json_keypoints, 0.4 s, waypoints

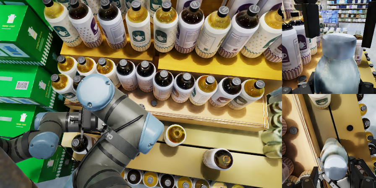R 384 93 311, 0 0 -100, -96 27 0, 59. L 387 84 232, 16 -95 -27, -99 -17 0, 60. Camera 272 -45 966, 31 11 -95, 14 -99 -7
{"right": {"points": [384.4, 93.5, 430.8, 422.5, 82.5, 310.7, 346.2, 104.1, 310.8]}, "left": {"points": [367.0, 198.4, 263.9, 347.1, 77.5, 232.2, 426.3, 91.3, 231.9]}}

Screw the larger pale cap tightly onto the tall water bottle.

{"right": {"points": [384.7, 93.6, 464.2, 423.0, 82.4, 344.2, 345.9, 104.4, 344.3]}, "left": {"points": [367.8, 203.1, 256.4, 334.8, 78.8, 229.0, 440.8, 97.2, 229.0]}}
